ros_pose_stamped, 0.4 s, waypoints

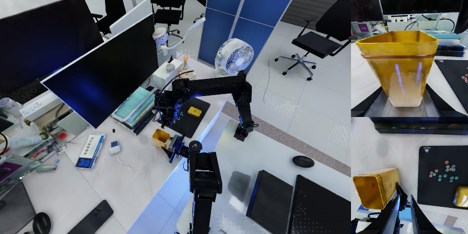R 364 -37 130, 14 14 -98, 5 -99 -13, 22. L 342 41 38, 98 11 -15, 11 -99 0, 58. Camera 153 222 735, 29 -44 -85, -83 -55 0
right_pose: {position: {x: 0.3641, y: -0.0374, z: 0.1295}, orientation: {x: -0.995, y: -0.022, z: -0.073, w: 0.067}}
right_gripper: {position: 0.0223}
left_pose: {position: {x: 0.3423, y: 0.0407, z: 0.0381}, orientation: {x: -0.756, y: -0.042, z: -0.652, w: 0.038}}
left_gripper: {position: 0.0578}

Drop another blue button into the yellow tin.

right_pose: {position: {x: 0.3668, y: -0.0867, z: 0.0941}, orientation: {x: -0.998, y: -0.030, z: -0.035, w: 0.039}}
right_gripper: {position: 0.0238}
left_pose: {position: {x: 0.3419, y: 0.0400, z: 0.0316}, orientation: {x: -0.760, y: -0.028, z: -0.647, w: 0.042}}
left_gripper: {position: 0.0176}
